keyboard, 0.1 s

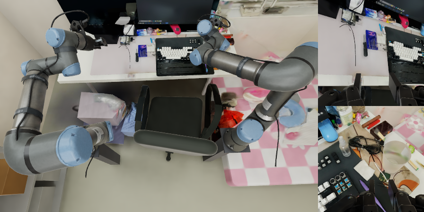R 349 863 887, 41 77 49, 79 -4 -61, 22. L -332 724 717, 31 75 59, 92 -40 3, 42. Camera 1101, -1 91 42, 100 1 0

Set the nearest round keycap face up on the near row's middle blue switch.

R> a13 f16 w20 i1 e3 l1 L> d20 f5 w9 i1 l2 x1
